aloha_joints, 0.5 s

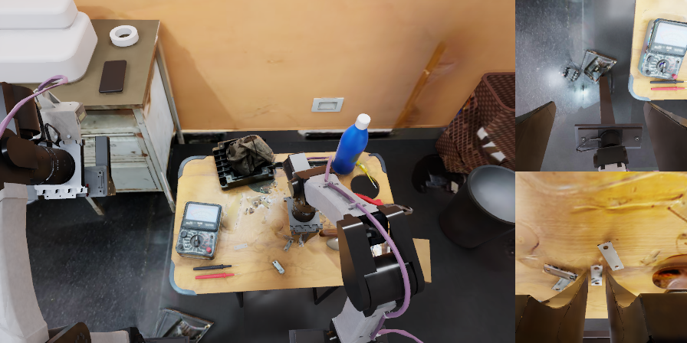R joints 13 103 62 -48 0 12, 261 -164 13, 0 -1 -100, 1 -100 1, 17. L joints 10 87 111 -88 6 9, 278 266 304, 46 -3 -89, -1 -100 3, 87. Camera -7 -30 847, 49 -3 -87, -5 -100 1
[0.182, 1.512, 1.937, -1.532, 0.106, 0.153, 1.00, 0.225, 1.799, 1.076, -0.844, 0.007, 0.207, 0.19]

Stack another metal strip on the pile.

[0.182, 1.512, 1.937, -1.532, 0.106, 0.153, 1.00, 0.224, 1.785, 1.102, -0.860, 0.006, 0.207, 0.00]
